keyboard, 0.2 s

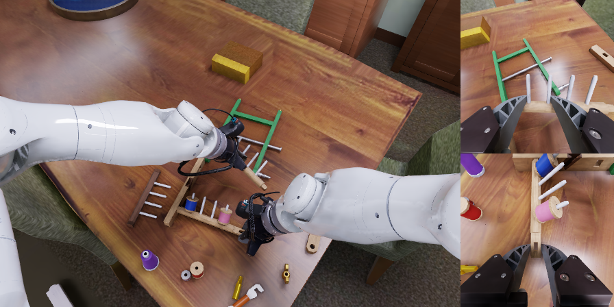R 32 784 320, -43 89 16, 36 1 93, 16. L 16 698 513, 37 81 44, 67 9 -74, 36. Camera 804, 0 81 59, 100 0 0

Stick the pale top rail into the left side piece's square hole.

R> x16 L> a7 f22 w2 q10 l3 x36
